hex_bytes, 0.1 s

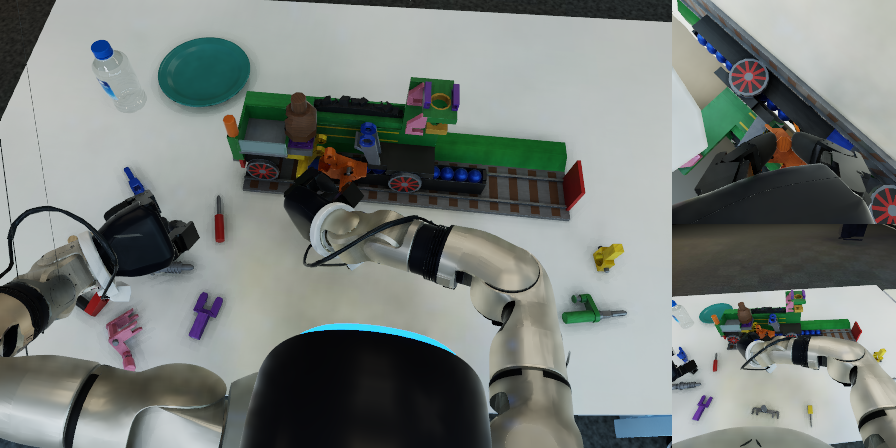R 11 629 371, 44 36 83, -72 69 8, 14, tips -14 70 130, -14 92 128, -51 38 63. L -249 615 298, -12 72 69, 99 4 13, 26, tips 4 63 126, 5 95 132, 43 37 57. Camera 699, 0 90 44, 100 0 0

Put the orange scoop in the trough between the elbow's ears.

7FF801804800800800FFF800800800800800800800800800800800800800800800AD9800800800800800800800800800
